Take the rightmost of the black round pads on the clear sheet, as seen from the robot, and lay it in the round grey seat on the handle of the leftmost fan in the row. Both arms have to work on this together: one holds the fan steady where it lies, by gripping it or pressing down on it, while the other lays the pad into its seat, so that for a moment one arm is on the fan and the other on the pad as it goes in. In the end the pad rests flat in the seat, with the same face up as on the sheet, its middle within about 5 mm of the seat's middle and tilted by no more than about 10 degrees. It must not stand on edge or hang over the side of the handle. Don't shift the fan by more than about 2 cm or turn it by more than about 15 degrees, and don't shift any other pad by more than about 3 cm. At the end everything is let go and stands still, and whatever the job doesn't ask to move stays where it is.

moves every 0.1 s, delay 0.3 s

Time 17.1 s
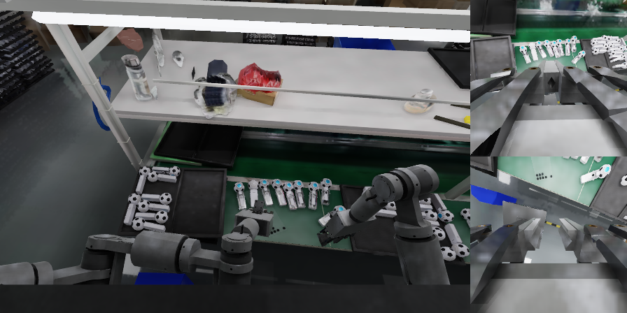C552 R577688306498600501598501521029e605640249 L525678328526581553596485475000e428626283 E500552

B520503503
B520503503
B520503503
B520502503
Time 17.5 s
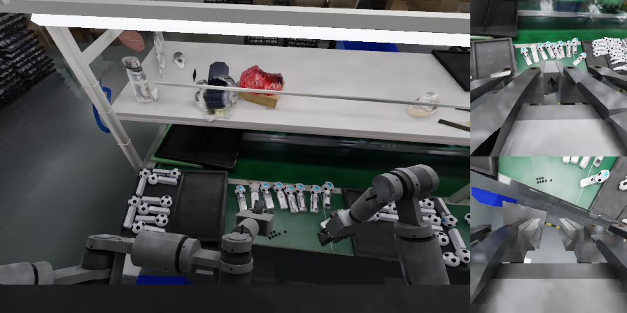C552 R577688306498600501598501521029e605640249 L525678328526581553596485475000e428626283 E500552

B520502503
B520502503
B520502503
B520503503
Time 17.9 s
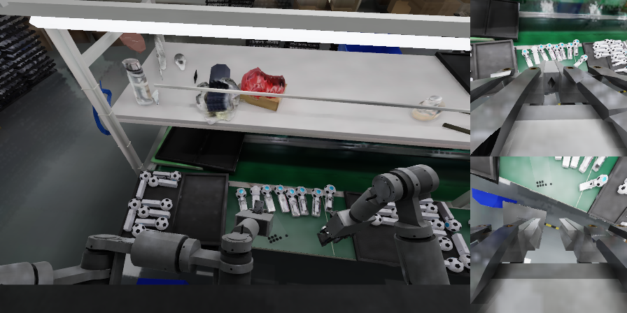C552 R577688306498600501598501521029e605640249 L525678328526581553596485475000e428626283 E500552

B520503503
B520503503
B520502503
B520502503
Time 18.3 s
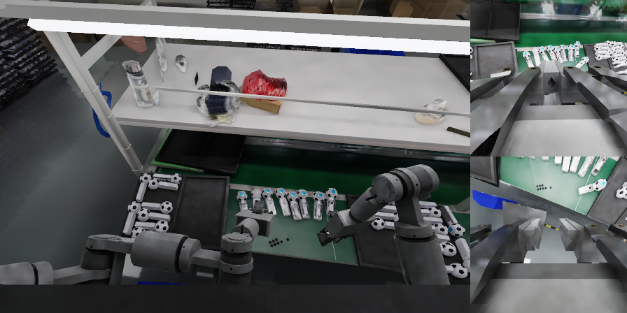C552 R577688306498600501598501521029e605640249 L525678328526581553596485475000e428626283 E500552

B520502503
B520502503
B520503503
B520503504
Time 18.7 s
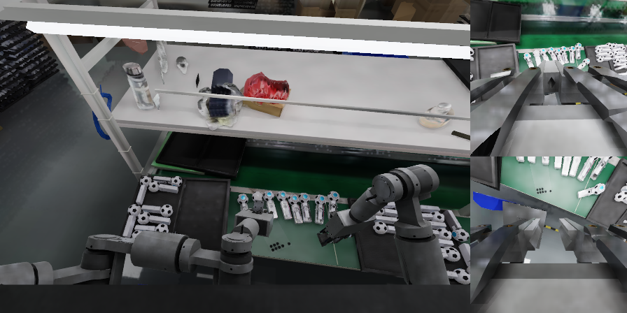C552 R577688306498600501598501521029e605640249 L525678328526581553596485475000e428626283 E500552

B520503503
B520502503
B520502503
B520502503
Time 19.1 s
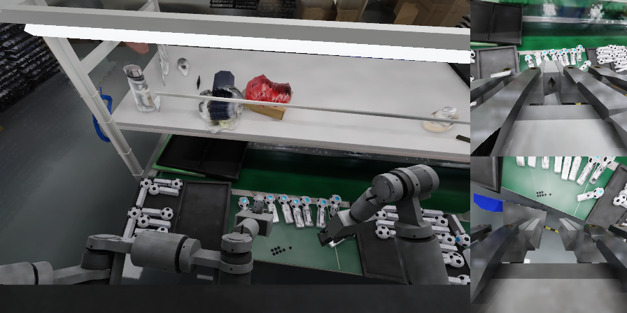C552 R577688306498600501598501521029e605640249 L525678328526581553596485475000e428626283 E500552

B520502503
B520503503
B520503503
B520503503
